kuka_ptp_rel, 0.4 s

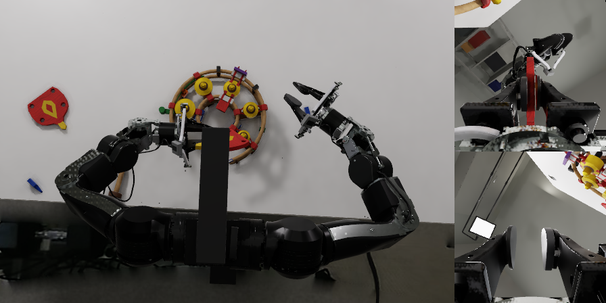R joints 24 56 -47 86 11 17 27, 373 -150 222, 61 78 -13, -71 46 -54, 30. L joints -32 -43 66 84 5 -18 -53, 254 24 198, 7 -100 5, 83 9 55, 10. Camera 10 -17 1560, 15 1 -99, 7 -100 0

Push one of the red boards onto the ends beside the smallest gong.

R: PTP_REL {A1 4.98, A2 -0.03, A3 -8.81, A4 -2.74, A5 -9.80, A6 1.65, A7 18.87}
R: GRIP(31.3)
L: GRIP(0.0)
